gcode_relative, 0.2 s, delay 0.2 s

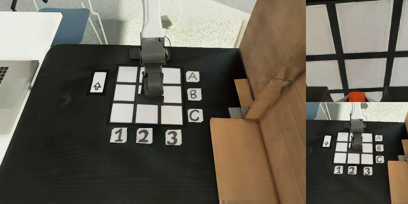R 211 20 51, -8 0 -100, -8 -100 1, 25. Camera 679 21 699, -51 0 -86, -2 100 1

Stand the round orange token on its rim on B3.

G91 G1 X-1.1 Y13.2 Z-0.7 A-1.1 B-7.2 C-1.5 S0.0
